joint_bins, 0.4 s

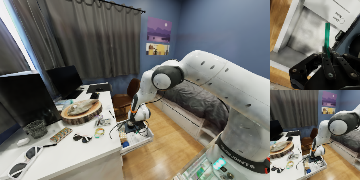R joints 36 61 -11 -108 43 165 52, 514 181 -176, -2 2 -100, 90 44 -1, 8. Camera 1 476 523, 83 -40 -39, -44 -90 -1

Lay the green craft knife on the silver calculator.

128 128 128 128 130 128 126 0
